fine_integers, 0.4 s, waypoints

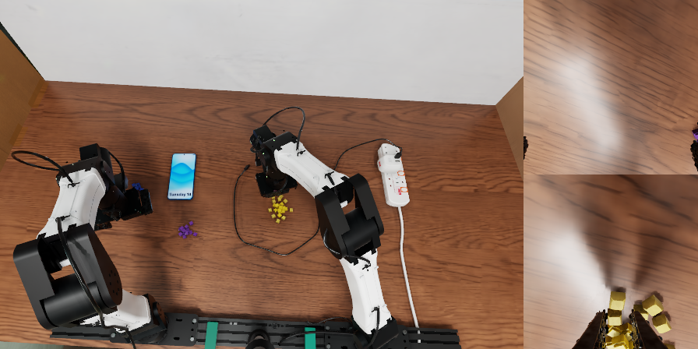R 368 -21 26, -2 -1 -100, 32 -95 0, 12. L 250 355 87, -1 -1 -100, 39 -92 0, 95. Camera -13 16 884, 46 0 -89, 5 -100 2
36819,-2105,2646,30969,5099,-325,1240,25039,35506,8660,30739,6181,-204,9459

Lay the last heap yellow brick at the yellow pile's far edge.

36215,-10459,5891,31642,672,772,1296,25050,35525,8637,30727,6158,-229,9469
